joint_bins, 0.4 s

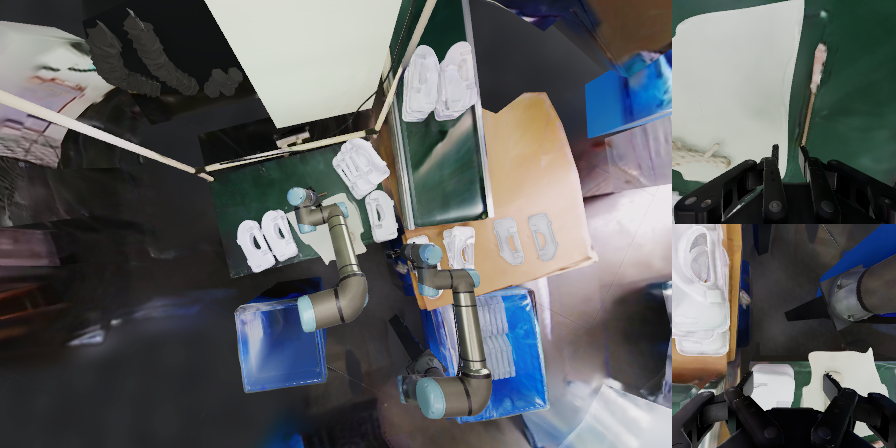R joints 140 -62 72 -100 -79 -13, 294 339 201, -17 11 -98, -88 42 20, 88. L joints 152 -78 112 -126 -105 80, 189 789 102, 23 -10 -97, 30 95 -2, 29. Camera 141 604 1424, 2 2 -100, 74 -68 0

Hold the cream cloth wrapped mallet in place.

154 164 97 119 128 154 255 128 128 128 128 128 128 86
